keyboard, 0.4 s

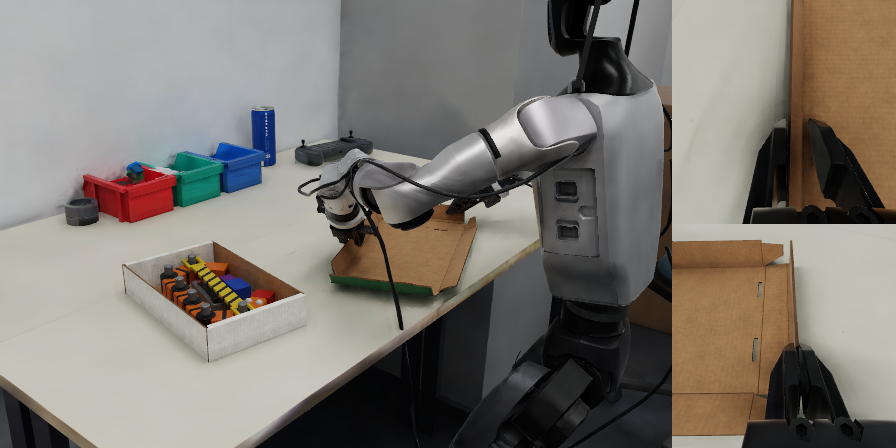R 224 445 1267, -76 61 24, 30 0 95, 2. L 30 448 1109, 16 77 62, 96 3 -28, 17. Camera 478, 0 35 94, 100 0 0

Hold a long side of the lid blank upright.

R> a1 r3 s2 x2 L> a4 w1 x17
